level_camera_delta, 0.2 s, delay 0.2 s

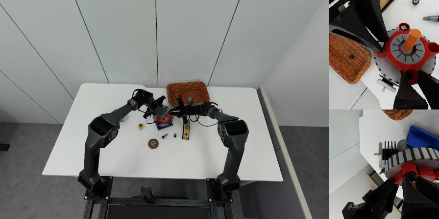R 61 873 525, -78 56 27, 29 71 -64, 16. L -23 868 523, 27 94 22, -68 35 -65, 24. Camera 1014, 1 85 52, 100 -2 0

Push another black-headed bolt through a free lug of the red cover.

R500503504500502499515 L500500500500500500476
